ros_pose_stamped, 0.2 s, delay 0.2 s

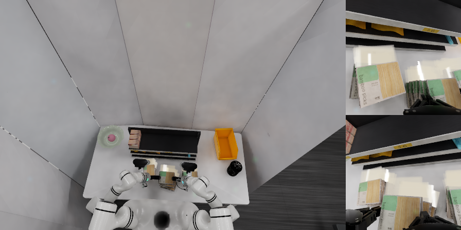R 276 -50 130, 31 39 -87, 8 -92 -38, 0. L 279 64 130, 30 -41 -86, -15 -91 38, 0. Camera -99 -35 1416, 56 2 -83, 5 -100 1
right_pose: {position: {x: 0.2756, y: -0.0500, z: 0.1304}, orientation: {x: -0.966, y: -0.008, z: -0.164, w: 0.199}}
right_gripper: {position: 0.0000}
left_pose: {position: {x: 0.2788, y: 0.0639, z: 0.1304}, orientation: {x: 0.964, y: -0.044, z: 0.163, w: 0.207}}
left_gripper: {position: 0.0000}

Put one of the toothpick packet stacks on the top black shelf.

right_pose: {position: {x: 0.3017, y: -0.0335, z: 0.1696}, orientation: {x: -0.963, y: -0.017, z: -0.167, w: 0.211}}
left_pose: {position: {x: 0.3047, y: 0.0636, z: 0.1693}, orientation: {x: 0.961, y: -0.054, z: 0.167, w: 0.215}}
